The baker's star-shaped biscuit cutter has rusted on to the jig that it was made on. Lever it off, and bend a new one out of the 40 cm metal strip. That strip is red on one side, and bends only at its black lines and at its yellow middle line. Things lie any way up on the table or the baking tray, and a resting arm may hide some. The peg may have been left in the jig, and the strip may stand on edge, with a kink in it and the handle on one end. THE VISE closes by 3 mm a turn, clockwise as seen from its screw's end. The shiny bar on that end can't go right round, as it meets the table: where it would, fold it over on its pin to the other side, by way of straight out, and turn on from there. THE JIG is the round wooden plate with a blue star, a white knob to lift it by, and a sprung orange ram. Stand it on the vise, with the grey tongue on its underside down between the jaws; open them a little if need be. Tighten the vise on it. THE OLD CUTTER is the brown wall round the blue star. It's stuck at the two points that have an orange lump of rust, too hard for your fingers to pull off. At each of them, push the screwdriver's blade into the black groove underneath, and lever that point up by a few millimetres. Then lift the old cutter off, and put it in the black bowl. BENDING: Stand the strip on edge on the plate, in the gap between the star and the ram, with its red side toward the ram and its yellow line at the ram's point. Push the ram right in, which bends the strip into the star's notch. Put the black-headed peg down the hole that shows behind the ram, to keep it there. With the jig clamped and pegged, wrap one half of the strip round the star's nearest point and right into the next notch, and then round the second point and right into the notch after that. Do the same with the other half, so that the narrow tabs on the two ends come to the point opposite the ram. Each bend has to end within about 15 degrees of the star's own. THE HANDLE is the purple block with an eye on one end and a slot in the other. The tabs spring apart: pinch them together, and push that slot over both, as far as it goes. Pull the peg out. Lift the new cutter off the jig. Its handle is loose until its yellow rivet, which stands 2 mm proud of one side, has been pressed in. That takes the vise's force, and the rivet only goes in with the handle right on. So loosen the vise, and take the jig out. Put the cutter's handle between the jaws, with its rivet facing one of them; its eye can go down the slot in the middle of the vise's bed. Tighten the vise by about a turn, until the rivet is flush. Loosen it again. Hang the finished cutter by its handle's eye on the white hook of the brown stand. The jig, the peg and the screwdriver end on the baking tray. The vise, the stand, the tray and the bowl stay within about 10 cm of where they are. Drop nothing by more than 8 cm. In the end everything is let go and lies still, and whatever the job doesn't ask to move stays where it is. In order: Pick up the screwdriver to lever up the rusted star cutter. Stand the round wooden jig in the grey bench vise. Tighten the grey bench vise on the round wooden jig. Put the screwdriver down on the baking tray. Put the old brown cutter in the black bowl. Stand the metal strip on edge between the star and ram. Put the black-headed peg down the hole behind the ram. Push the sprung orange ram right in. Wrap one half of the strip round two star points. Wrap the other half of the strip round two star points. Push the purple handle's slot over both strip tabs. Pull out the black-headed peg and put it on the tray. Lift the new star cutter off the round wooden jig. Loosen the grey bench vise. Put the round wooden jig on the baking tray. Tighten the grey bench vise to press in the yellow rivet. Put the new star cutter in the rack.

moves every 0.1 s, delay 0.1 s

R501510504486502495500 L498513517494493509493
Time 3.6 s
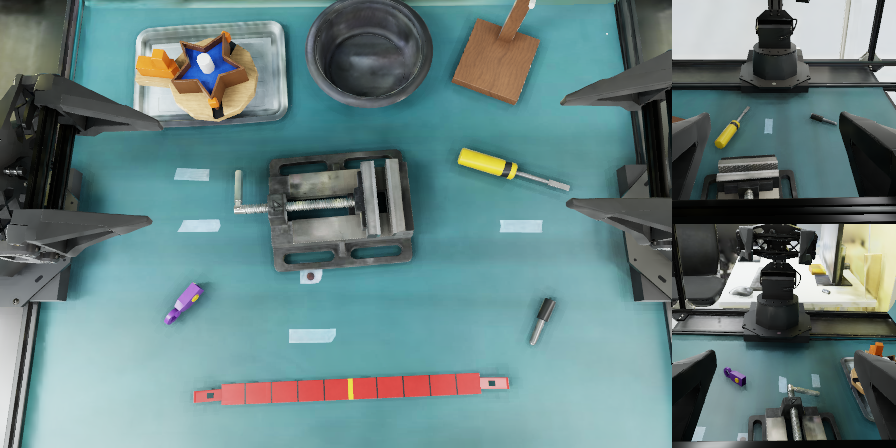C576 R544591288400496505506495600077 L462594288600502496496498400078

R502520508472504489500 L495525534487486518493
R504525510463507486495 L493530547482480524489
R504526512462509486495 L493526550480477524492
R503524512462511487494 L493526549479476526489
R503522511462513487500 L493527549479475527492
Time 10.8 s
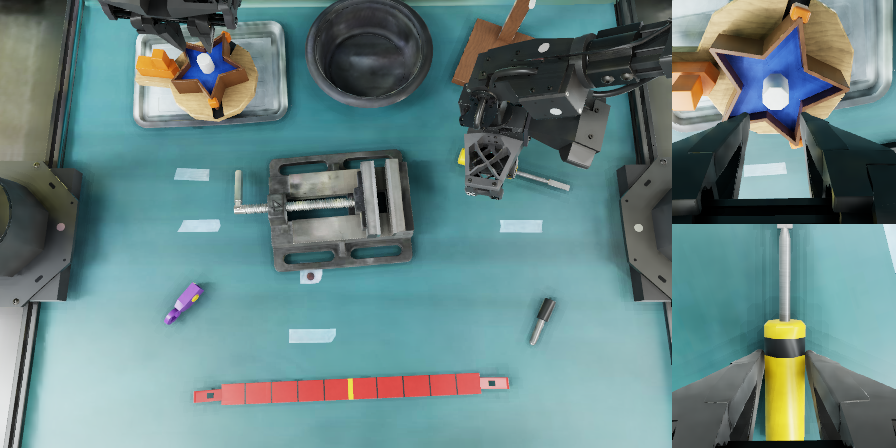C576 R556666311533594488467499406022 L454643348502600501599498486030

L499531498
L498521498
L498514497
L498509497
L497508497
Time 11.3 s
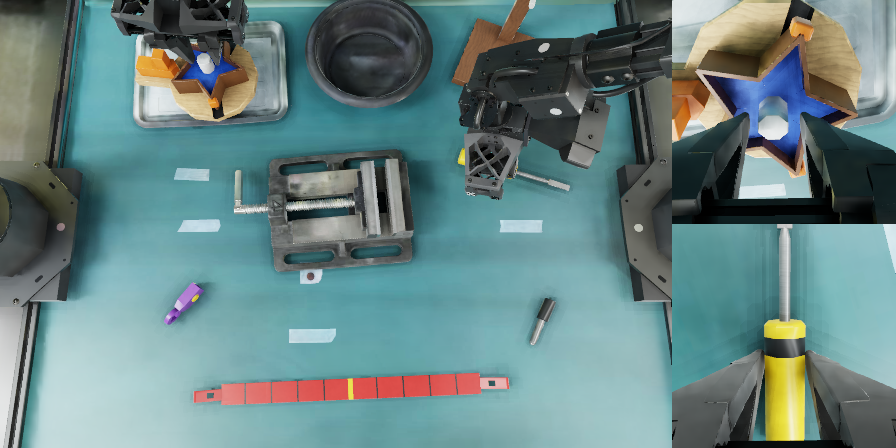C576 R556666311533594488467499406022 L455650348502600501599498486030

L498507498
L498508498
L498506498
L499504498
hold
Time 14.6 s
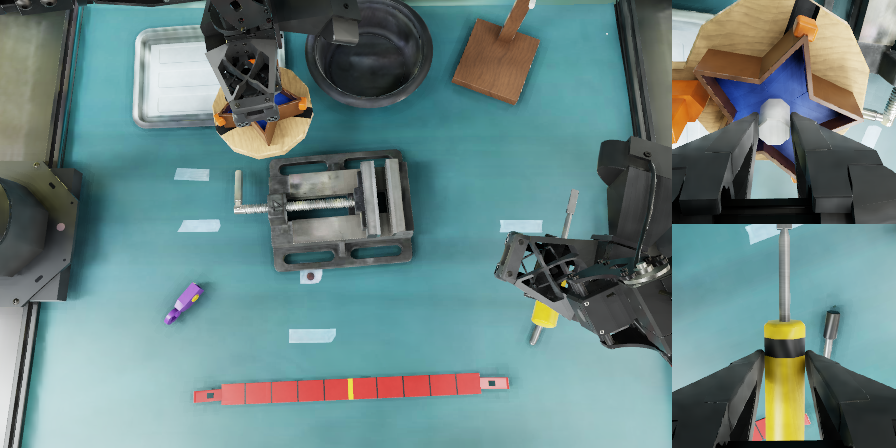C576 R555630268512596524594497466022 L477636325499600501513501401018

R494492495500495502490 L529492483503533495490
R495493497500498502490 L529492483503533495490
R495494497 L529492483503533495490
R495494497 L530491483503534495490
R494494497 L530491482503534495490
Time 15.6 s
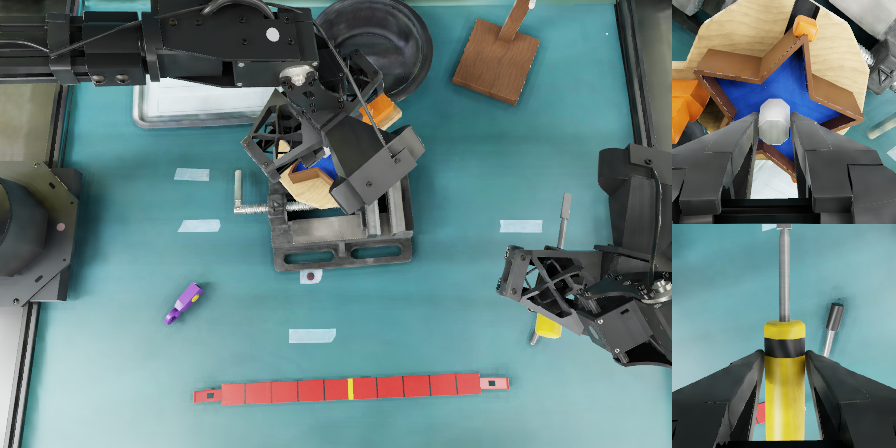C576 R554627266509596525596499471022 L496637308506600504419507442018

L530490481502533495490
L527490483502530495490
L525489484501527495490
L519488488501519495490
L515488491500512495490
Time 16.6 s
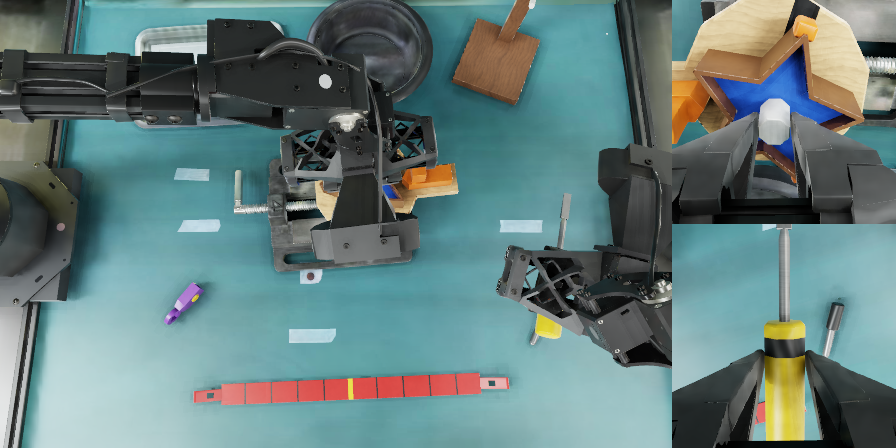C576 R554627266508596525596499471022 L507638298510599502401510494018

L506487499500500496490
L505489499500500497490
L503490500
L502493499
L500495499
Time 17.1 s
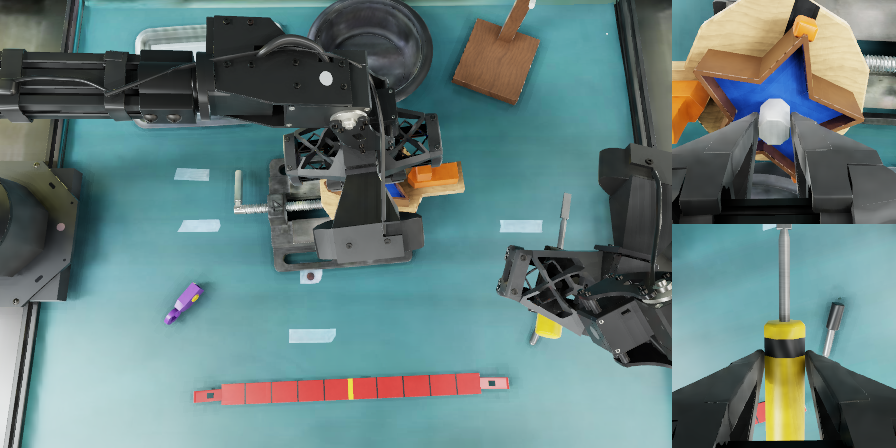C576 R554627266508596525596499471022 L508636298512599502401512494018

L500495499
L500495500
L500496500
L500497500
hold
hold
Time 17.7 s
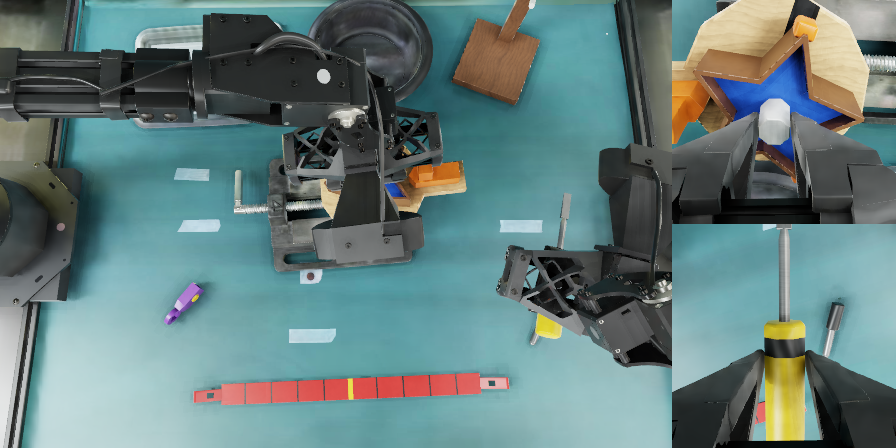C576 R554627266508596525596499471022 L508635298513599502401513494018

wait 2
L499502500500500496490
L497504499500500493490
L495507499500500492490
L494511499499500493490
L494513500499500494490
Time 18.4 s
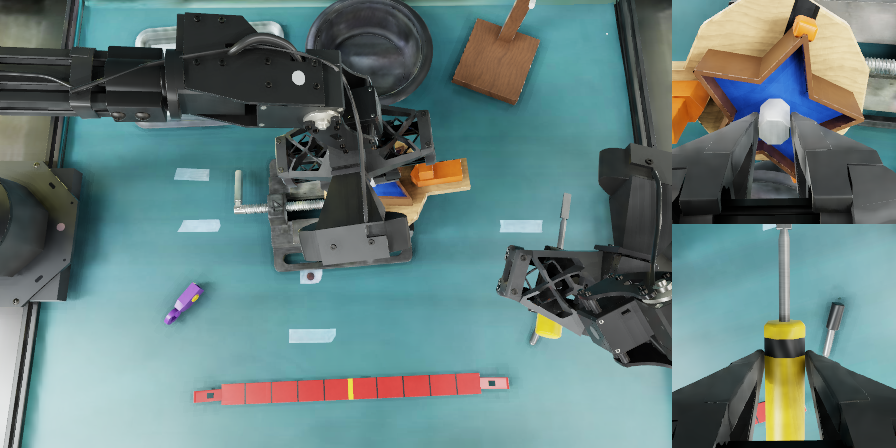C576 R554627266508596525596499471022 L508635297522598501403522494018

L494512501500500496490
L496511501
L496512502
L496514502
L496514502
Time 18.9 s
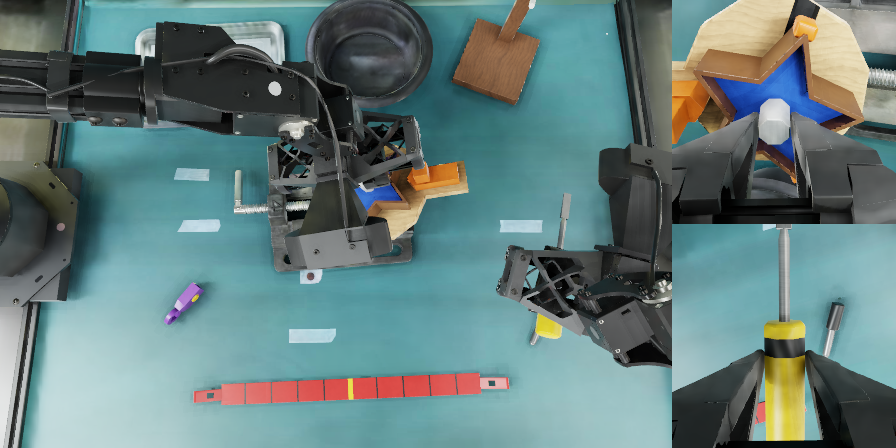C576 R554627266508596525596499471022 L508637297528596501404528494018

L495512503
L493511502
L493509502
L492508502
L495507503500500504490
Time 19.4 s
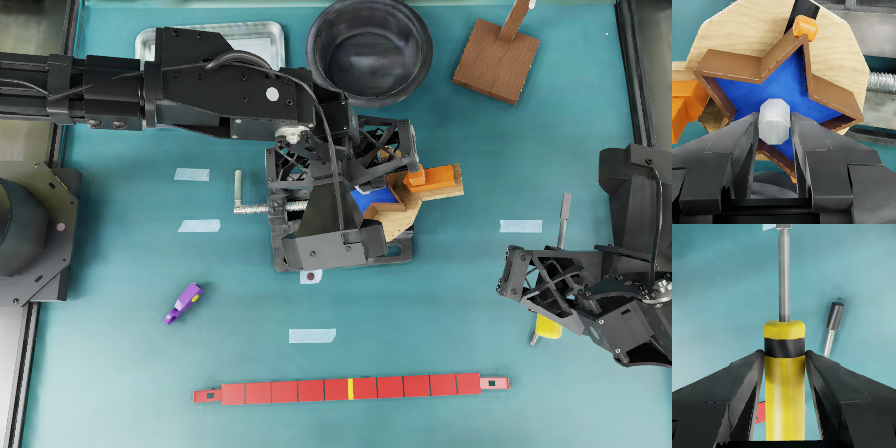C576 R554627266508596525596499471022 L507639297528596501404528494018

L496507503500500506490
L500507502500500508490
L504509503499500509490
L504513503499500511490
L504514503499500511490
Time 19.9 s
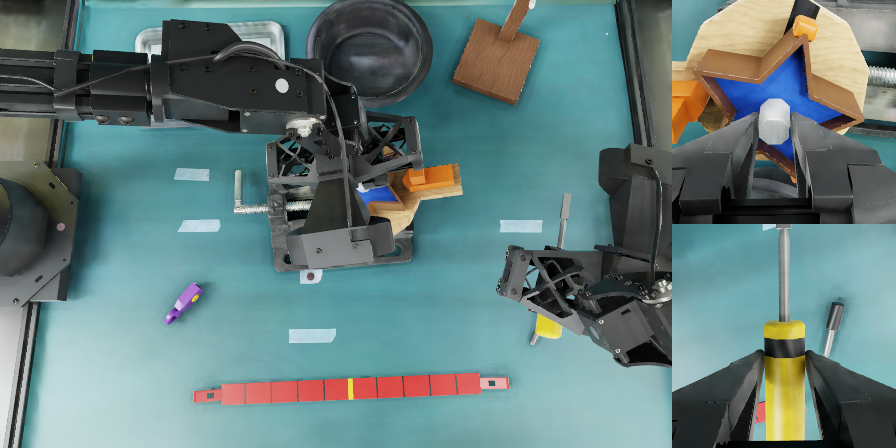C576 R554627266508596525596499471022 L507637297520598500402520494018

L504515503499500511490
L505516504499499511490
L505517503499499511490
L504517503499500511490
L503518503500500509490
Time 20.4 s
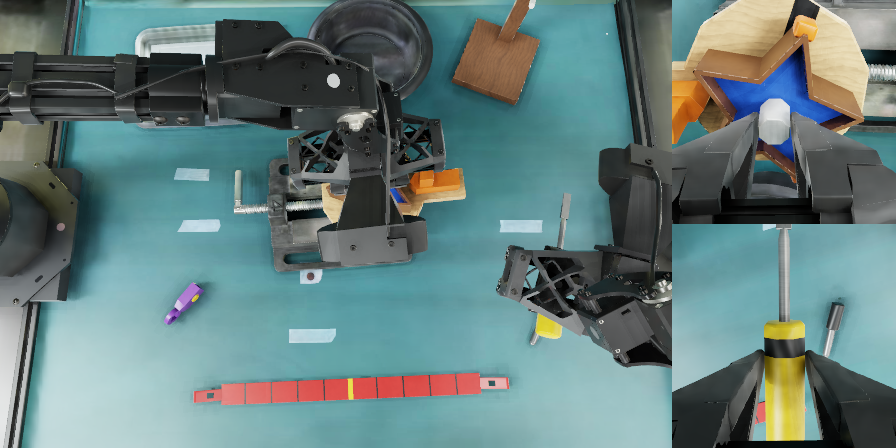C576 R554627266508596525596499471022 L509638297510600499401510495018

L502521503500499508490
L502520504500499507490
L500519503500500506490
L499519503500500505490
L498520503500499504490
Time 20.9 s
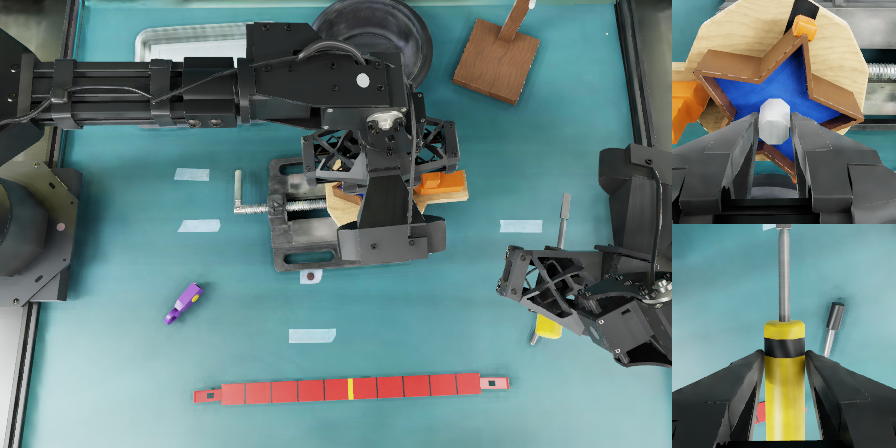C576 R554627266508596525596499471022 L511638297504600499400504495018

L498520503500499504490
L498520503500500504490
L498520503500500504490
L500500500500500500490
L500500500
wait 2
L497500501500500497490
L494499502501500494490
L491499502501500490490
L489500502501500488490
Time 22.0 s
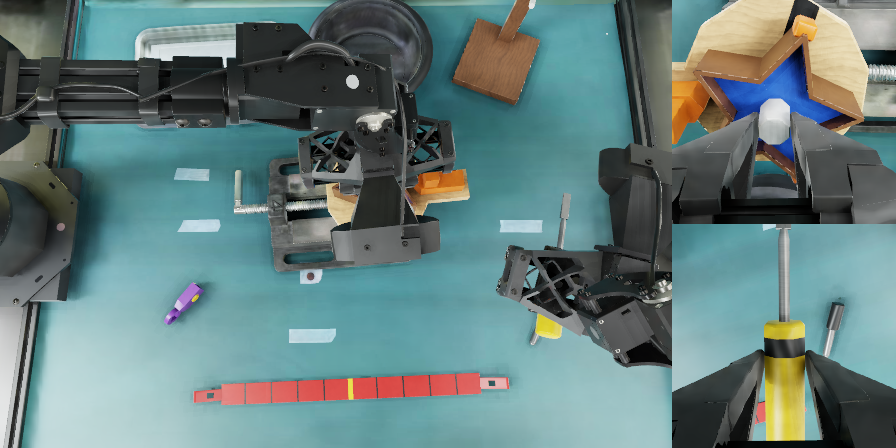C576 R554627266508596525596499471022 L510639297509600500401509495018

L488502502501500487490
L489501502501499487490
L492503501501499491490
L495503502501500496490
L495503502
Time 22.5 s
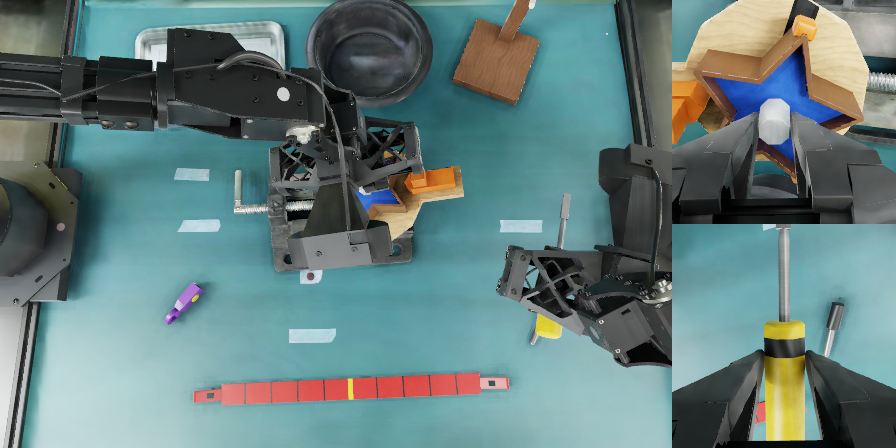C576 R554627266508596525596499471022 L507640297526597500403526495018

L494502503
L493503502
L492503502
L494502502
L495502502
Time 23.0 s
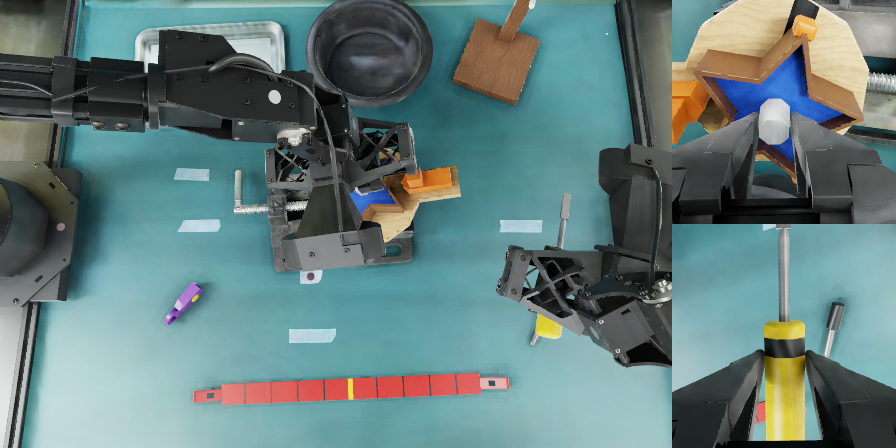C576 R554627266508596525596499471022 L506640297526596501404526495018

L496501501
L496501503
L496500501
L496501502
L497500502
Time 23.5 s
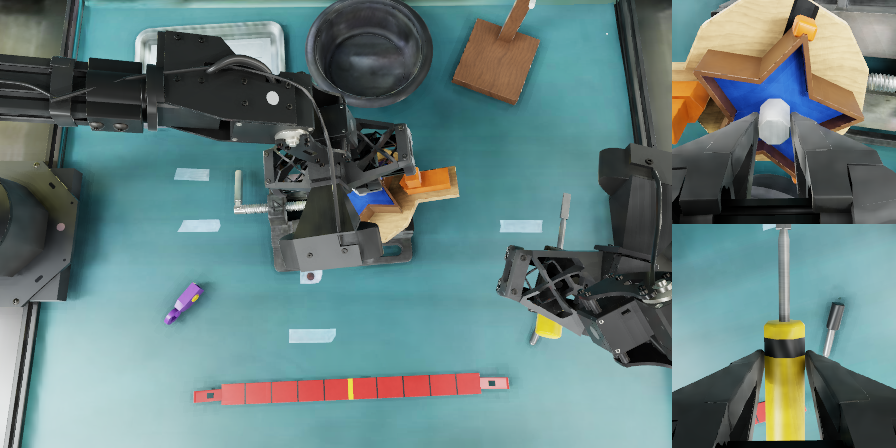C576 R554627266508596525596499471022 L506640297527596501404527495018

L498501501
L498501501
L498501501
L500502501499499502490
L501503501499499504490
L502504501499499507490
L505505502499500508490
L508507501499500509490
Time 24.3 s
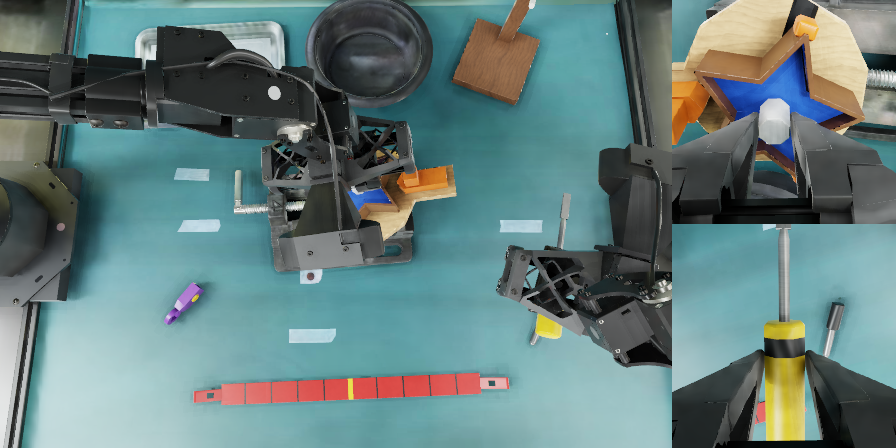C576 R554627266508596525596499471022 L505639297523597501403523495018

L509508501499500510490
L510508502499499510490
L510510501499500510490
L510511502499500509490
L510513502499500509490
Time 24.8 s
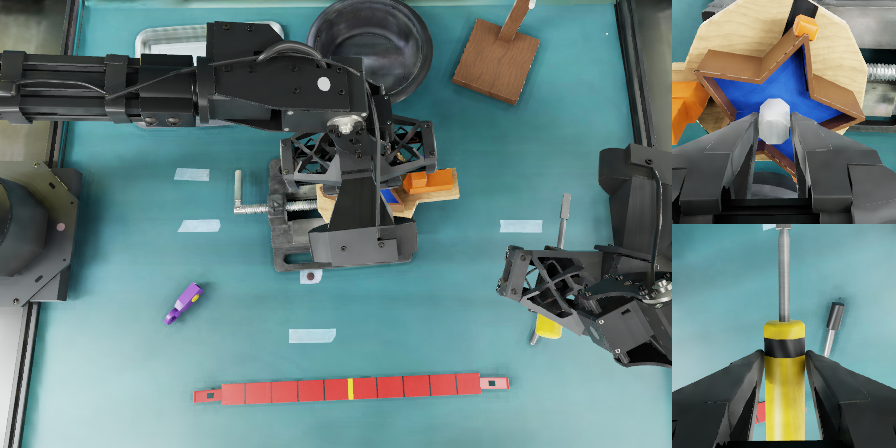C576 R554627266508596525596499471022 L507638297510600500401510495018

L509517501499499508490
L500500500500500500490
L500500500500500500490
L501502500
L501501500
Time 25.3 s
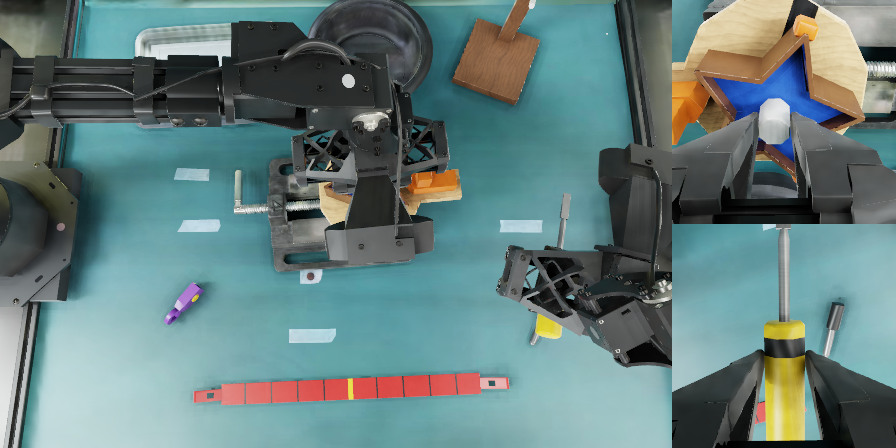C576 R554627266508596525596499471022 L508638297505600500400505495018

L503501500
L504501500
L503502500
L504502501
L503502501
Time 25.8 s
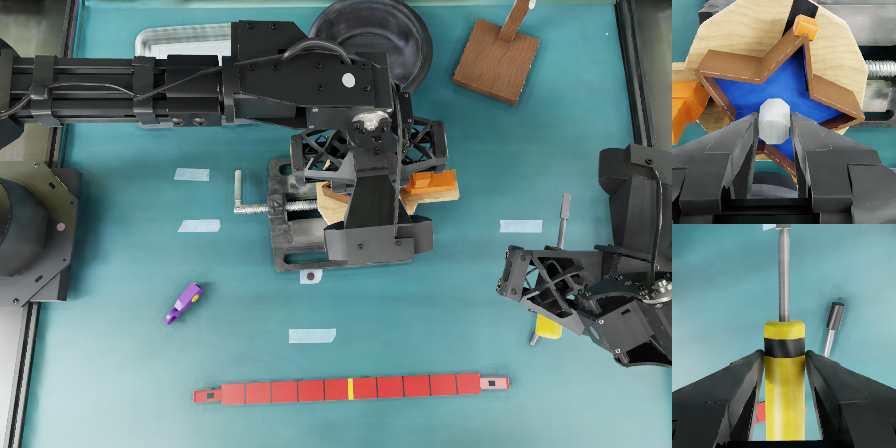C576 R554627266508596525596499471022 L508638297504600500400504495018

L502502500
L501502501
hold
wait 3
L502500501500500503490
L503499502499499506490
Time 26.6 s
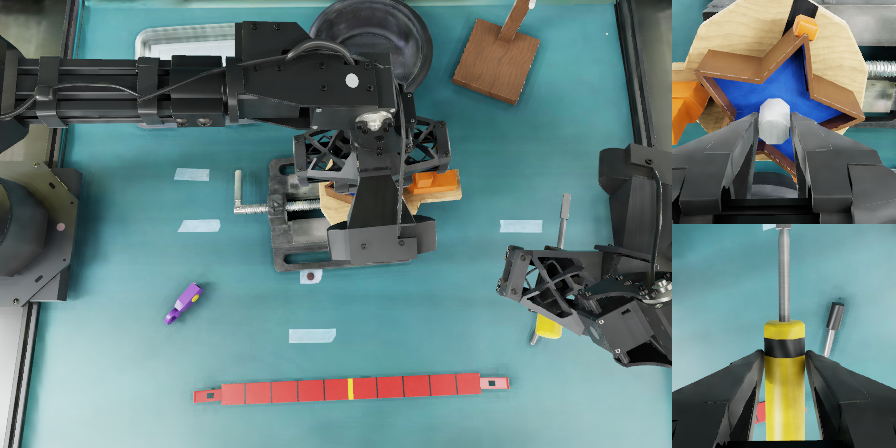C576 R554627266508596525596499471022 L509638297504600500400504495018

L504498502499499508490
L505496501499500508490
L505496500499500508490
L504496500499500507490
L503497499500500504490
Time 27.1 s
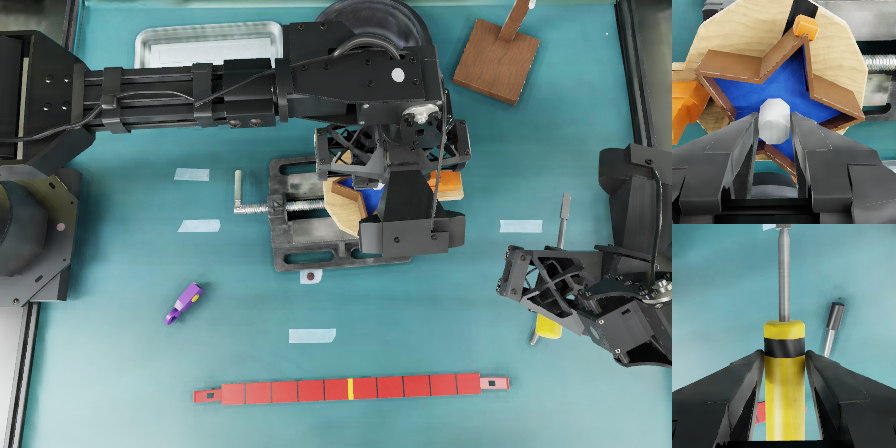C576 R554627266508596525596499471022 L511639298492600499400492494018

L501498499
L501498499
L501498499
L501499499
L502498499
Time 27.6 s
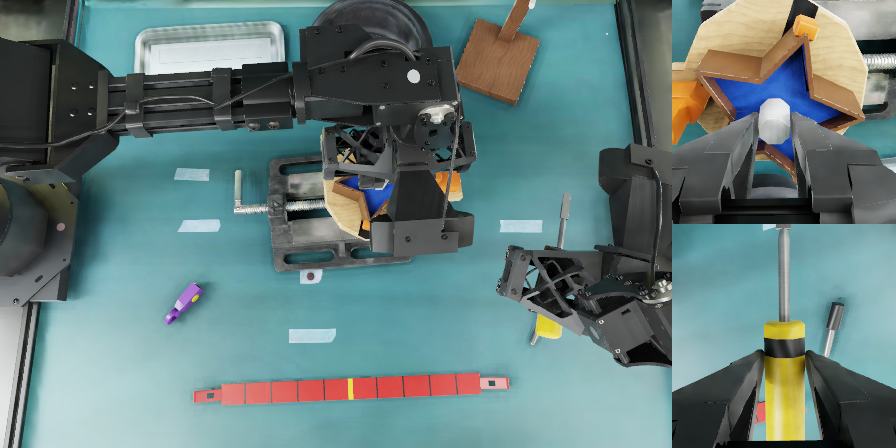C576 R554627266508596525596499471022 L511639298489599499401489494018

L503498499
L503497499
L504498499
L504498499
L504498500
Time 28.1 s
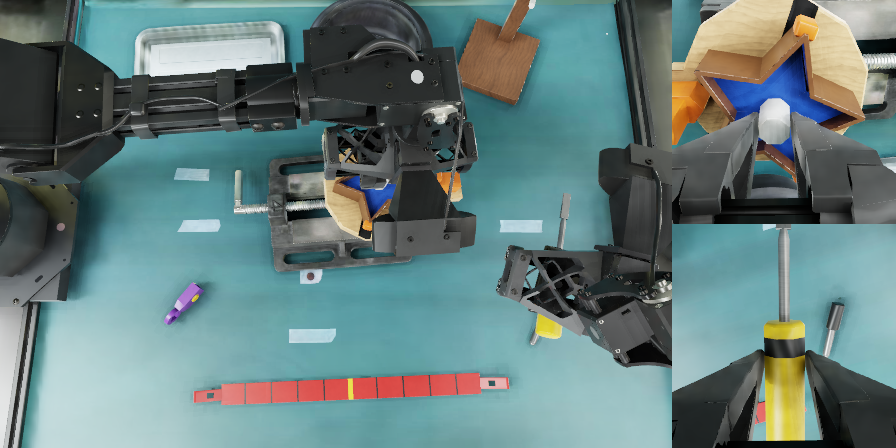C576 R554627266508596525596499471022 L512640298488599499401488494018

L504498499
L504498500
L504497499
L504497499
L504497499
L504497499
L504497499
L503497499
L504497499
L502498499500500496490
L501500499500500496490
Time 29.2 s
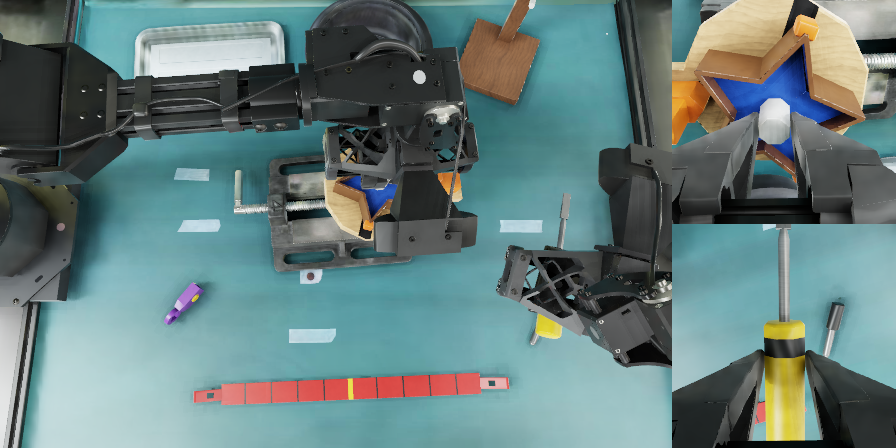C576 R554627266508596525596499471022 L512640298487599499401487494018

L500499499500500494490
L500500500500500500490
L500500500
hold
hold
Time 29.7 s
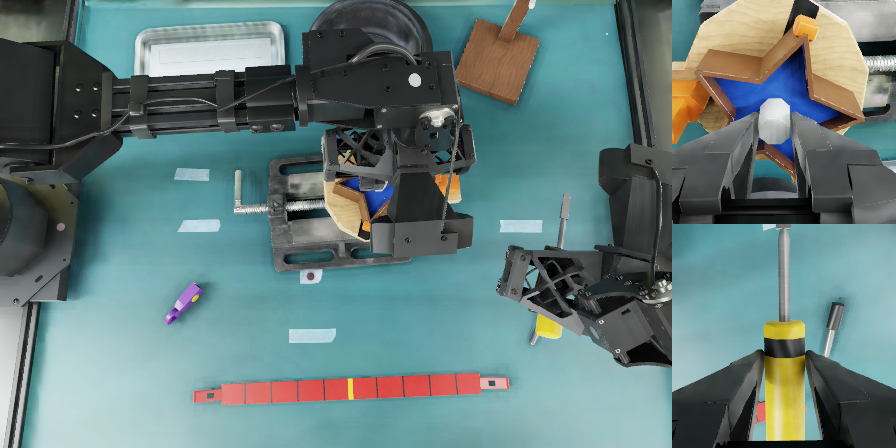C576 R554627266508596525596499471022 L511641298488599499401488495018

hold
L499500500500500498490
L498501499500500496490
L497501499500500495490
L496500499500500495490
L496500499500500495490
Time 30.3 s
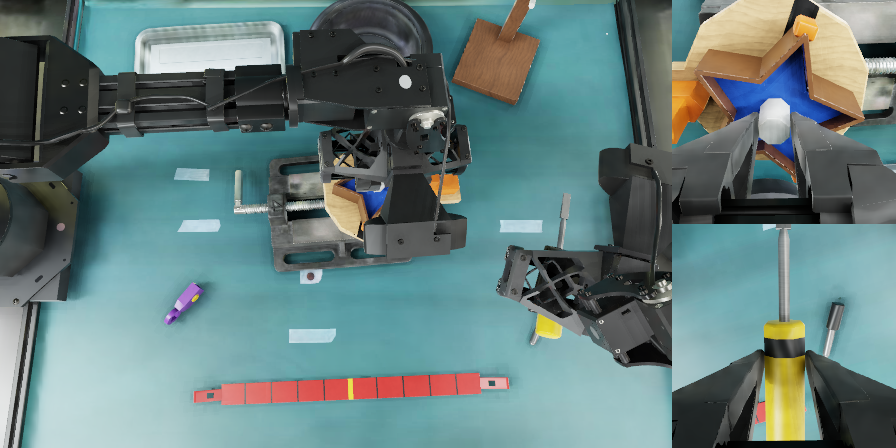C576 R554627266508596525596499471022 L511642298492600499401492495018

L496499499500499494490
L496500499500499495490
L496500499500499496490
L497501499
L497502499
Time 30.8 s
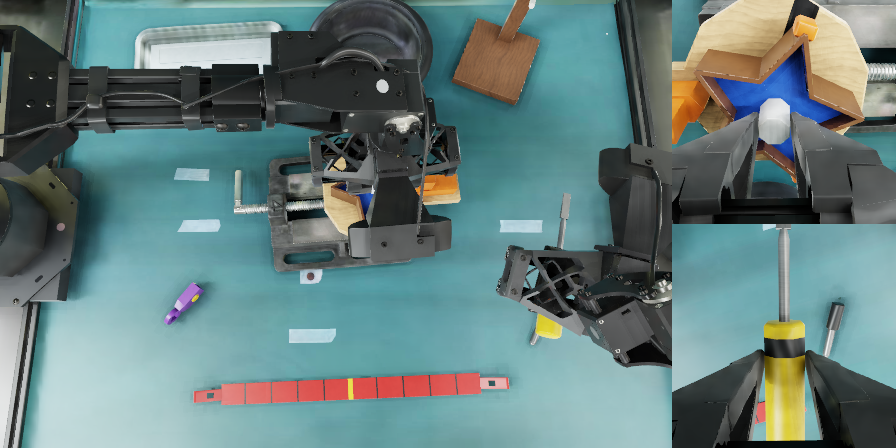C576 R554627266508596525596499471022 L510643298498600499400498494018

L497502499
L498501499
L498502499
L498502499
L497502498
L498501499
L498502499
L498502499
L498501499
L498502499
L498501499500500500514
L499501500
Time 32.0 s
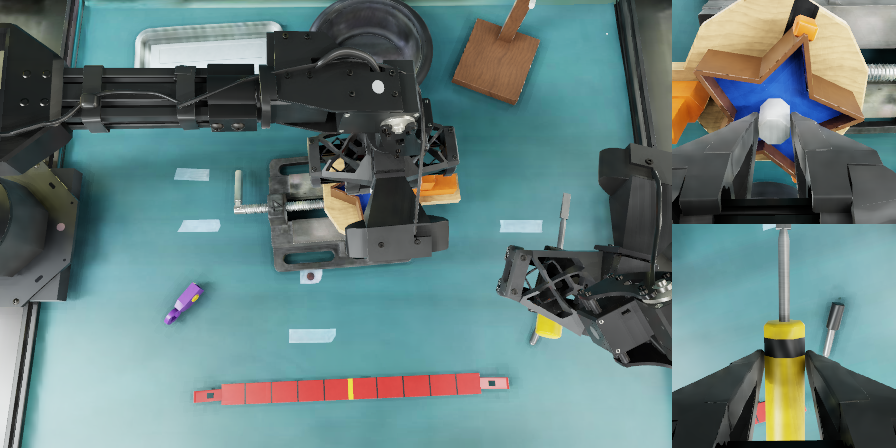C576 R554627266508596525596499471022 L510643298499600499400499494019

L499500500500500500519
L498499500500500500510
L496482500499498501506
L494467500498496502500
L483467502493485506500
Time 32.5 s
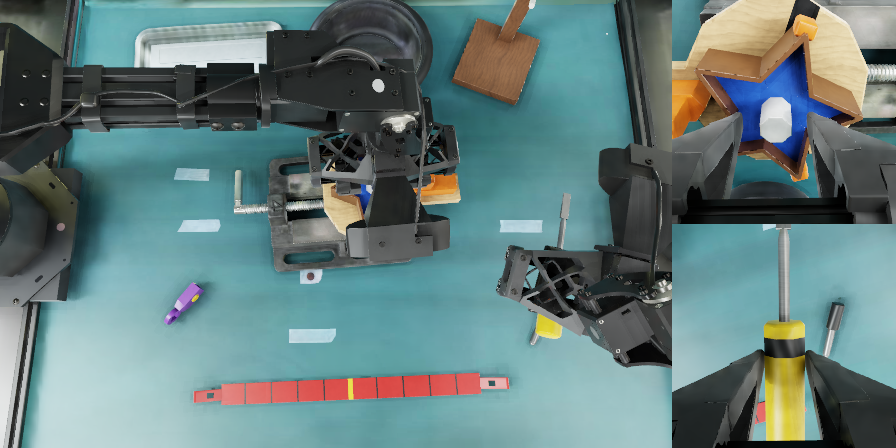C576 R554627266508596525596499471022 L510641298498600499400498493039

L473473504488475509500
L465481507483467512500
L459487507481464513500
L455493505479463515500
L455493504479463515500
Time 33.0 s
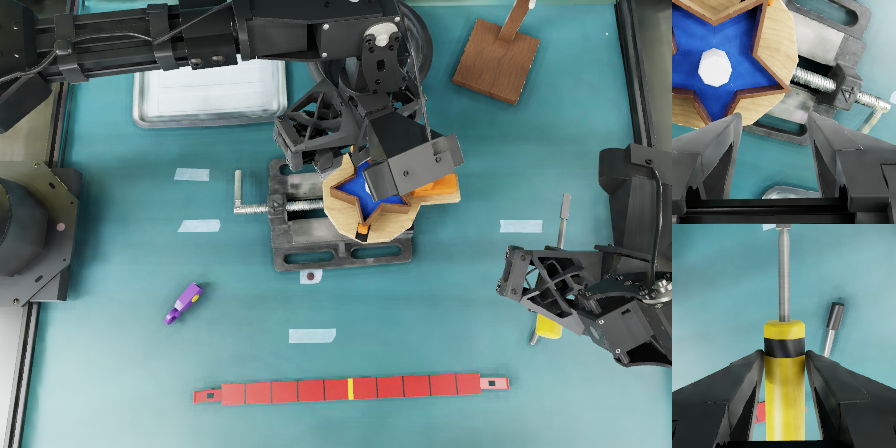C576 R554627266508596525596499471022 L498636301486596475415475453039

L455494503479462516500
L456494501479462516500
L456494501478462515500
L457494501478462514500
L461495501480466513500
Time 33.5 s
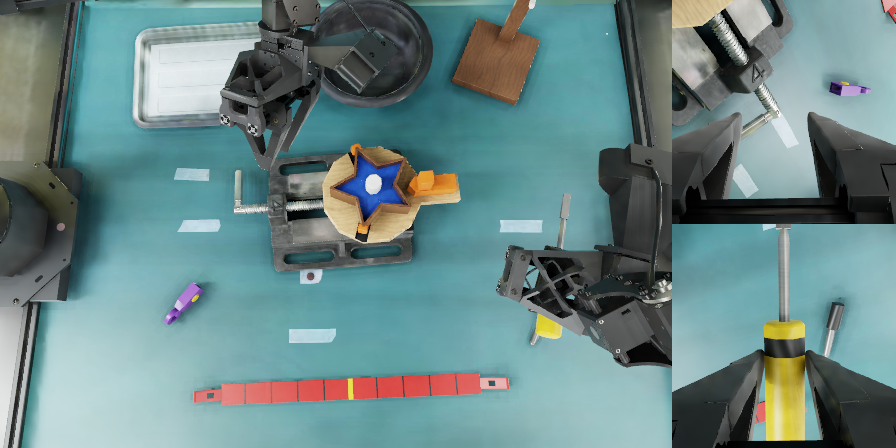C576 R554627266508596525596499471022 L479635305490579439466440428039

L465496501483469512500
L475496499487478508500
L483496497491486505500
L491496495494494502500
L495497494497498501500
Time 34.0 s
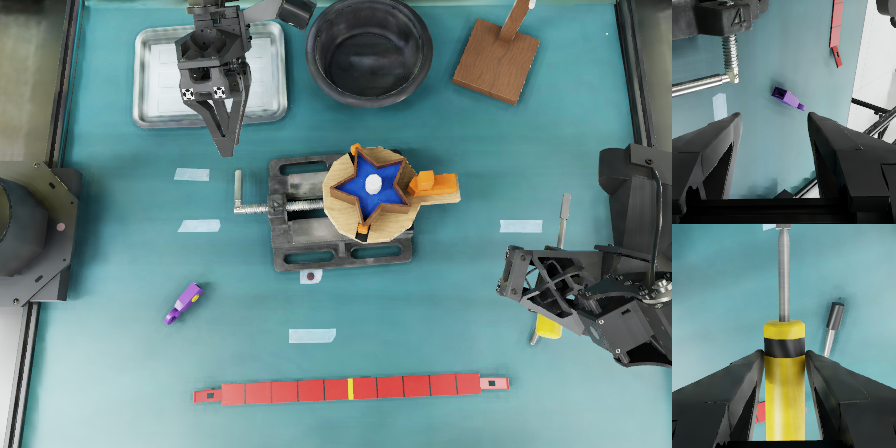C576 R554627266508596525596499471022 L468635308506566425504425434039

L496497494
L497497495
L498497496
L497497495
L498498496
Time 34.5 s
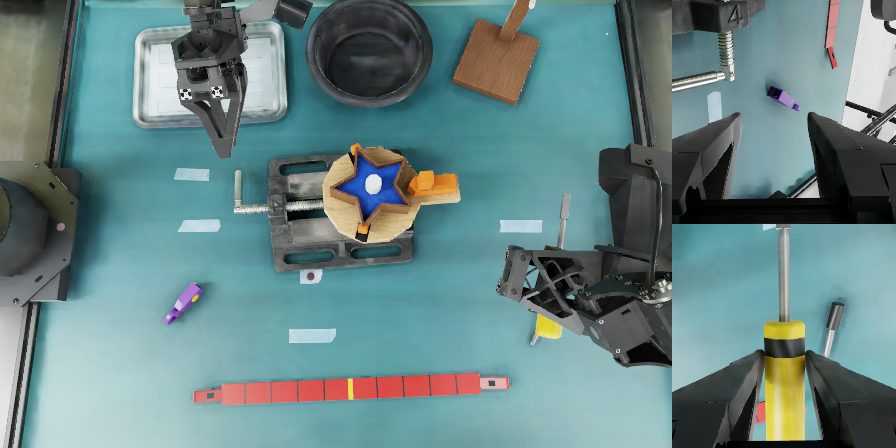C576 R554627266508596525596499471022 L467634307506565424505424435039

L498498497
hold
hold
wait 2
L497521504
L494542508
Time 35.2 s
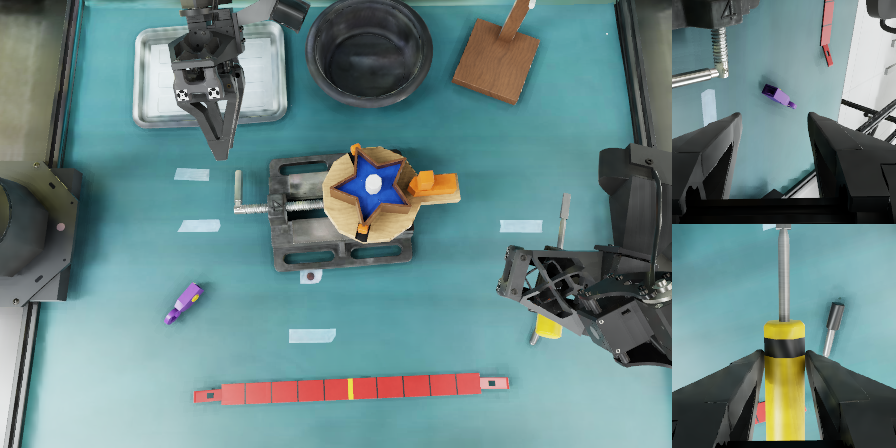C576 R554627266508596525596499471022 L467634306506564424504423436039

L491558512
L489563514
L490557508
L493551501
L496538492
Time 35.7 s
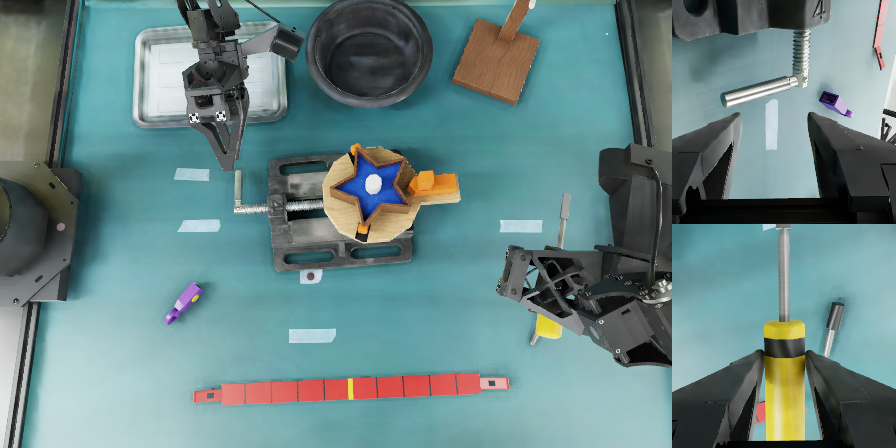C576 R554627266508596525596499471022 L464655310507565424503424435039

L497526487
L498514483
L499508480
L499504481
L500502482
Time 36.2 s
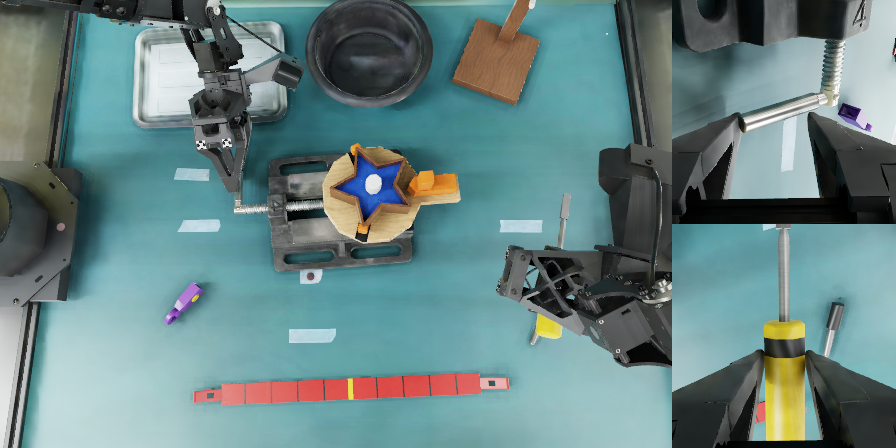C576 R554627266508596525596499471022 L464662305507564424505424436039

L499490491
L499481498
L499472496501502501474
L501467494502502500473
L503472489513503500477
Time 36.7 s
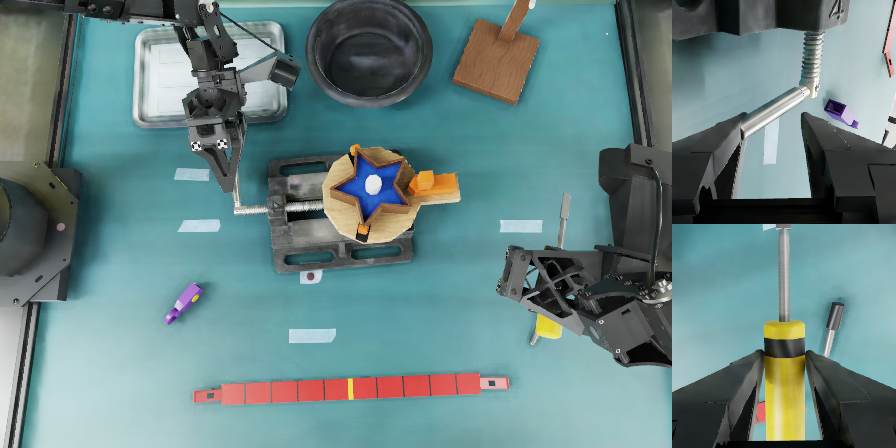C576 R554627266508596525596499471022 L463657304507566425507425435025

L504480486524503502490
L503488487529502502500
L503492488528502502500
L503495490520502501500
L503496492513502500505
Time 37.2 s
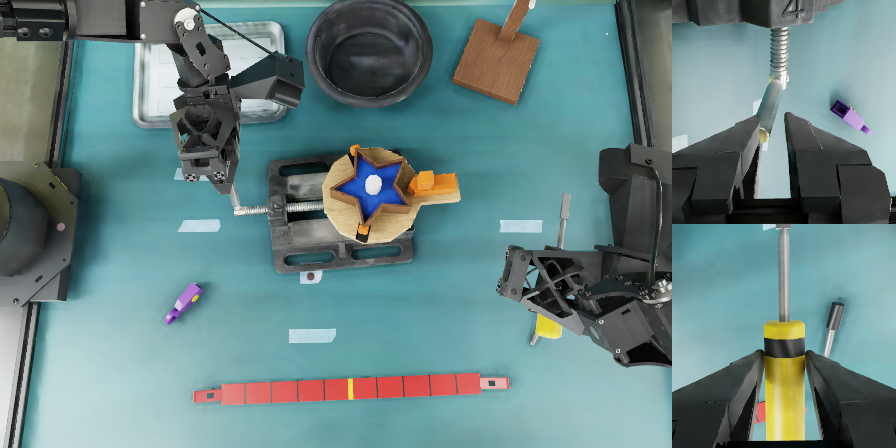C576 R554627266508596525596499471022 L463650301504587451507451413011

L502498495507501500500
L502499496503501500500
L502499497
L502499496
L502499497
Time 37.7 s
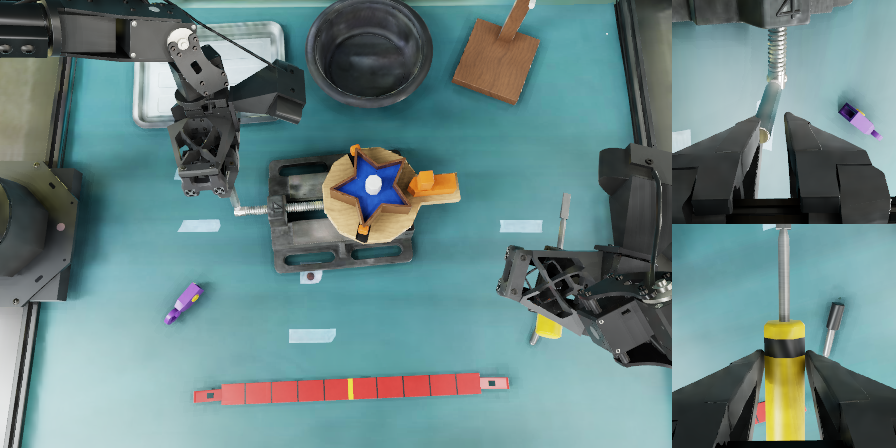C576 R554627266508596525596499471022 L464650300503591459507459409011

L502499497
L502499498
L501499498
L501500498
L501499494512500501500
L503497490525500502500
L503498488532502502500
